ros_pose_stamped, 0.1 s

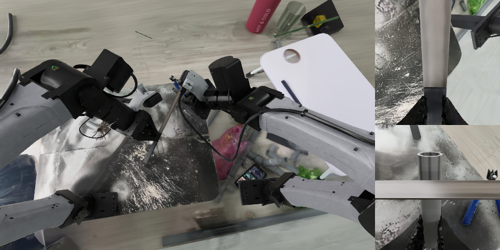R 308 -34 114, 33 65 -68, 88 -47 -1, 14. L 182 62 162, -32 -59 -74, -36 -65 67, 15. Camera 85 -6 609, 27 -5 -96, -7 -100 4
right_pose: {position: {x: 0.3077, y: -0.0339, z: 0.1145}, orientation: {x: -0.787, y: -0.472, z: -0.337, w: 0.210}}
right_gripper: {position: 0.0135}
left_pose: {position: {x: 0.1824, y: 0.0623, z: 0.1623}, orientation: {x: 0.904, y: -0.231, z: -0.085, w: 0.349}}
left_gripper: {position: 0.0152}

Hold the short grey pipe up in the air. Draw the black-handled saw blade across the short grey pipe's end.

right_gripper: {position: 0.0000}
left_pose: {position: {x: 0.1702, y: 0.0728, z: 0.1531}, orientation: {x: 0.907, y: -0.225, z: -0.088, w: 0.346}}
left_gripper: {position: 0.0000}
